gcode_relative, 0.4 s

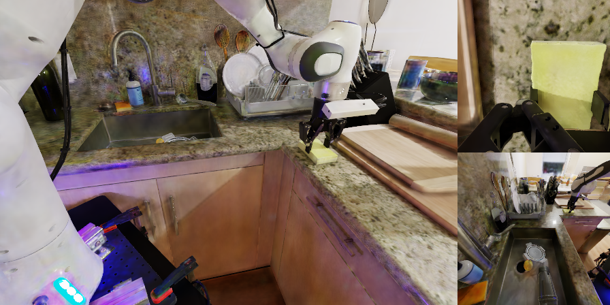R 677 -190 22, 3 3 -100, -81 58 -1, 58. Camera 28 -403 366, 65 58 -49, 67 -75 -1

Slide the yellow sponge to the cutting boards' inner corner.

G91 G1 X5.2 Y6.9 Z-0.6 A-0.4 B-0.1 C0.0 S17.5
